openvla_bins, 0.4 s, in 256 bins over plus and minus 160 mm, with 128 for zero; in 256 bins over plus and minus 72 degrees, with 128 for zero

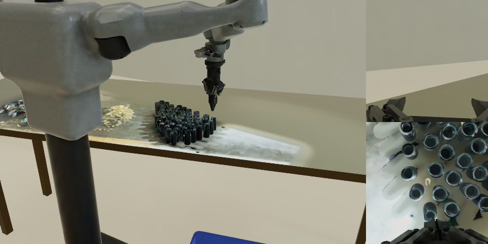R 115 -51 1308, 1 92 40, -60 -32 73, 4. L -474 -298 1525, 65 -4 76, 73 29 -62, 89. Camera 569, 0 -91 -40

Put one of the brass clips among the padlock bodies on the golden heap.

106 146 109 128 122 126 9 128 128 128 128 128 128 255
